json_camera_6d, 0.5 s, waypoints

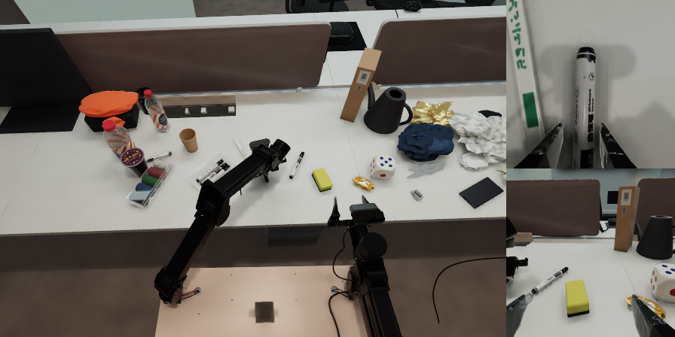R 312 103 886, -7 -84 54, 100 -8 2, 88. L 39 -6 1138, -11 7 99, 97 -22 13, 31. Camera 969, -2 -54 -84
{"right": {"position": [0.312, 0.103, 0.886], "rotation": [-0.025, -0.539, -0.842, 0.997, -0.076, 0.019], "gripper": 0.088}, "left": {"position": [0.039, -0.006, 1.138], "rotation": [-0.222, -0.974, 0.042, 0.968, -0.215, 0.126], "gripper": 0.031}}

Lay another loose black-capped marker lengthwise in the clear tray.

{"right": {"position": [0.312, 0.103, 0.886], "rotation": [-0.025, -0.539, -0.842, 0.997, -0.077, 0.019], "gripper": 0.088}, "left": {"position": [0.041, -0.004, 1.141], "rotation": [-0.221, -0.974, 0.050, 0.970, -0.215, 0.113], "gripper": 0.030}}
